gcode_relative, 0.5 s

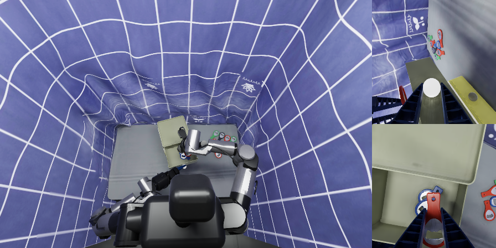R 409 -24 237, 25 13 -96, 47 -88 0, 24. L 301 -8 176, 52 -76 -38, -10 39 -92, 27. Camera 15 3 1351, 46 -3 -89, -2 -100 2

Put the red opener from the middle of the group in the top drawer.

T1 G91 G1 X-2.2 Y4.5 Z-37.3 A0.2 B0.2 C0.6 S0.0
T2 G91 G1 X0.0 Y0.0 Z0.0 A0.0 B0.0 C0.0 S0.0
